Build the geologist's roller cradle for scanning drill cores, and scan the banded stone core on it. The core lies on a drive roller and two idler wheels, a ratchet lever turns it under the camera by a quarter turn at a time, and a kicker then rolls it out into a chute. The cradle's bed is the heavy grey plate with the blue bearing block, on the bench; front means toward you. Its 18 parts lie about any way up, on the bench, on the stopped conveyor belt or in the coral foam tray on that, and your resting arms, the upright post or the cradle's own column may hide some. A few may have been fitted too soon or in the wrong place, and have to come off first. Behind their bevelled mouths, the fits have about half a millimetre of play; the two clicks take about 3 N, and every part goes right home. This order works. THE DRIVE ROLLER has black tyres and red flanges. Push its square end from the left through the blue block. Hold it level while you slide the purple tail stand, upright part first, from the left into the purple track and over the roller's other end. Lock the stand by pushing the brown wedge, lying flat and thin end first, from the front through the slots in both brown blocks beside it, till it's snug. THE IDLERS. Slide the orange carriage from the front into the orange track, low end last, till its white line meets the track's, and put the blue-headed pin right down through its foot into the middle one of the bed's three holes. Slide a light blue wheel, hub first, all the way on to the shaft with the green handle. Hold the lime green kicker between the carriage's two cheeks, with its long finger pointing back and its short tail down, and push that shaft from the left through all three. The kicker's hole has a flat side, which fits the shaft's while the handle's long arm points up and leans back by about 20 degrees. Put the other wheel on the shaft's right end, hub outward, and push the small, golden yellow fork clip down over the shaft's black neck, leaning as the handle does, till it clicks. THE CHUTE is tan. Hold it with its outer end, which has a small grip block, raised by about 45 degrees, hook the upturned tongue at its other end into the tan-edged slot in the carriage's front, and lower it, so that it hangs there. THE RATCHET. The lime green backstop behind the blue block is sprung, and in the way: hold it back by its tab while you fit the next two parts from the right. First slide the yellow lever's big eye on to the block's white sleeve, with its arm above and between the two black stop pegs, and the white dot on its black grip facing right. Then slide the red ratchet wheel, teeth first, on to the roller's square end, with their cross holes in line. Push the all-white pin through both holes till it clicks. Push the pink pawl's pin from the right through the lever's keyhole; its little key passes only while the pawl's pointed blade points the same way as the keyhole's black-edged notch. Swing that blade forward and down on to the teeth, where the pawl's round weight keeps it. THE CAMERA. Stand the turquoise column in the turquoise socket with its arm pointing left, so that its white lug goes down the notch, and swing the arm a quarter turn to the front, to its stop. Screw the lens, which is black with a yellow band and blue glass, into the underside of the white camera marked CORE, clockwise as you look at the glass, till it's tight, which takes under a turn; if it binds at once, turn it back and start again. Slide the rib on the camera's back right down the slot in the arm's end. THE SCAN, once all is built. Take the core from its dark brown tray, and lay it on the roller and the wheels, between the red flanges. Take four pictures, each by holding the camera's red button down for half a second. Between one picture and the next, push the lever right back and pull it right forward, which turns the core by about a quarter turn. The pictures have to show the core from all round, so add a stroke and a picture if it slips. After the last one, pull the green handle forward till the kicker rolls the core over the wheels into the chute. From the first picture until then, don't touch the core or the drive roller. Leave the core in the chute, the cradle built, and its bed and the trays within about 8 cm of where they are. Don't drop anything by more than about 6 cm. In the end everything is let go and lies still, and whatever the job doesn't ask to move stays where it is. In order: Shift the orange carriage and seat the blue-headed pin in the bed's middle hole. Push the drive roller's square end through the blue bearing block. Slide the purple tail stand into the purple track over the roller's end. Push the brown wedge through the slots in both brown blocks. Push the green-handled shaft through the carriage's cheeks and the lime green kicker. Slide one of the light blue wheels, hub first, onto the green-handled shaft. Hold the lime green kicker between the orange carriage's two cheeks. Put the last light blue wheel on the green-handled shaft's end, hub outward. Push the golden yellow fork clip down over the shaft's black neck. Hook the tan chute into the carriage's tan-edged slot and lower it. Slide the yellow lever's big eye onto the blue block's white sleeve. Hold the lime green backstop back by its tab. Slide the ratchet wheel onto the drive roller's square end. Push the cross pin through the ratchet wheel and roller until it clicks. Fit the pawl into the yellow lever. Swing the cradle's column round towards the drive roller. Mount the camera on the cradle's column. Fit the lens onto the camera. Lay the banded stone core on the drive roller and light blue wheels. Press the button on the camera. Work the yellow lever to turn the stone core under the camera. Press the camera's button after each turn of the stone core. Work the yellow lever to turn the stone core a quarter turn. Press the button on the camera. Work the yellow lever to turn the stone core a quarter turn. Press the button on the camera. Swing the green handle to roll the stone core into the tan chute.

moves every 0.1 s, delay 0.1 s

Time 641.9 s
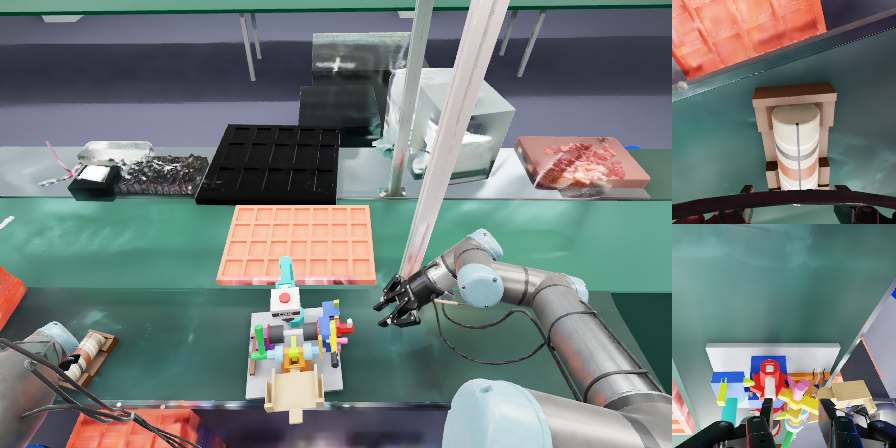C547 R527703362431570483517493402041 L331721346515586549405498531068

L496502500500498499500
L496502500
L496502501500498499500
L496502501
L496501500500498499500
